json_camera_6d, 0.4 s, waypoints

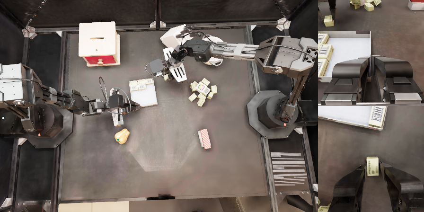R 36 -132 946, -29 32 90, -38 -90 20, 23. L -90 1 911, 89 -4 45, 15 96 -22, 1. Camera 917, 0 -22 -98
{"right": {"position": [0.036, -0.132, 0.946], "rotation": [-0.875, 0.287, -0.389, -0.385, -0.901, 0.200], "gripper": 0.023}, "left": {"position": [-0.090, 0.001, 0.911], "rotation": [0.420, -0.269, -0.867, 0.154, 0.962, -0.224], "gripper": 0.001}}

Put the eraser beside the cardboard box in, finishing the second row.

{"right": {"position": [0.037, -0.135, 0.933], "rotation": [-0.869, 0.289, -0.402, -0.384, -0.905, 0.180], "gripper": 0.006}, "left": {"position": [-0.090, 0.001, 0.911], "rotation": [0.420, -0.268, -0.867, 0.154, 0.963, -0.223], "gripper": 0.000}}
